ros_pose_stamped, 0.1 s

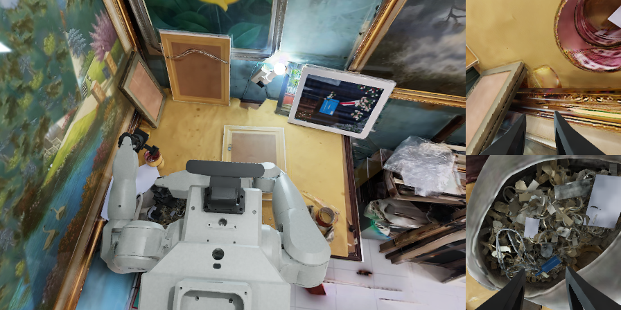R 275 286 101, 0 3 -100, 30 95 3, 38. L 572 461 175, 57 7 -82, -74 48 -47, 27. Camera -123 -29 1325, 49 3 -87, 7 -100 1
right_pose: {position: {x: 0.2749, y: 0.2857, z: 0.1014}, orientation: {x: -0.150, y: -0.989, z: -0.015, w: 0.003}}
right_gripper: {position: 0.0380}
left_pose: {position: {x: 0.5717, y: 0.4606, z: 0.1752}, orientation: {x: -0.494, y: 0.816, z: -0.122, w: 0.275}}
left_gripper: {position: 0.0271}

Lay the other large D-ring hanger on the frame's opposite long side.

right_pose: {position: {x: 0.2716, y: 0.2874, z: 0.0898}, orientation: {x: -0.156, y: -0.988, z: -0.009, w: 0.006}}
right_gripper: {position: 0.0385}
left_gripper: {position: 0.0279}
